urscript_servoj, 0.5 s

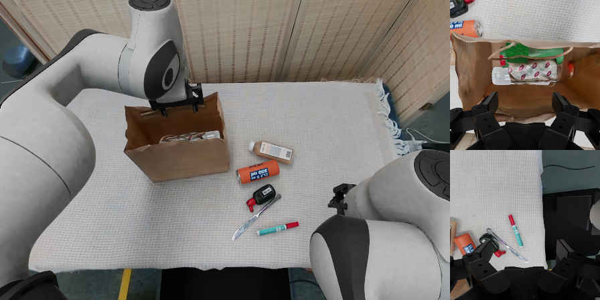R joints -1 -41 -1 -153 -1 112 46, 329 -265 317, -1 0 -100, -100 4 1, 85. L joints -8 16 -4 -96 2 112 110, 629 121 305, 1 1 -100, -21 98 1, 72. Camera 224 -29 908, 43 3 -90, 5 -100 -1
servoj([-0.0193, -0.7120, -0.0177, -2.6647, -0.0121, 1.9490, 0.7962]) # right
rq_move(0) # right
servoj([-0.1371, 0.2804, -0.0756, -1.6794, 0.0389, 1.9620, 1.9190]) # left
rq_move(40) # left

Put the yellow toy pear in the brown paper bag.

servoj([-0.0377, 0.1897, -0.0500, -1.7847, 0.0133, 1.9753, 2.0654]) # left
